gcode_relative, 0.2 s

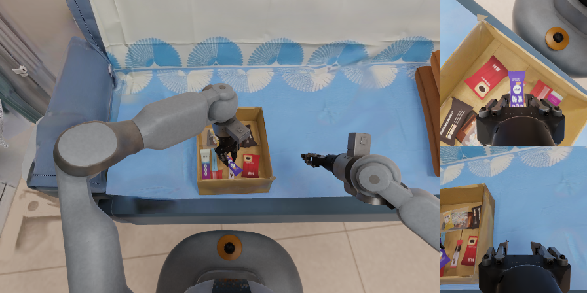R 463 -267 176, 49 18 -85, 0 -98 -21, 45. L 471 -7 98, -23 -9 -97, -65 76 8, 30. Camera 147 7 966, 41 2 -91, 1 -100 -2

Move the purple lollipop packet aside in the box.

T1 G91 G1 X0.0 Y0.0 Z0.0 A0.0 B0.0 C0.0 S44.6
T2 G91 G1 X-8.8 Y14.4 Z-1.8 A1.4 B2.2 C11.0 S24.2
